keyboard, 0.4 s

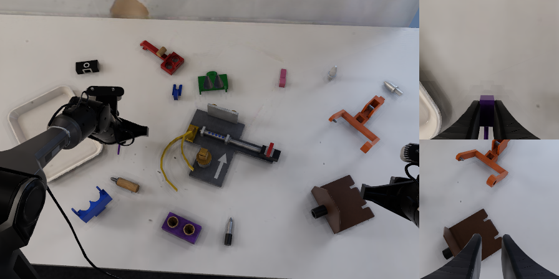R 316 626 208, 12 80 59, 98 -1 -18, 17. L -232 823 400, 0 97 26, 100 1 -4, 11. Camera 873, -2 90 43, 100 2 0

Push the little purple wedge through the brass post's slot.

R> x1 L> d32 r9 w33 e2 x11
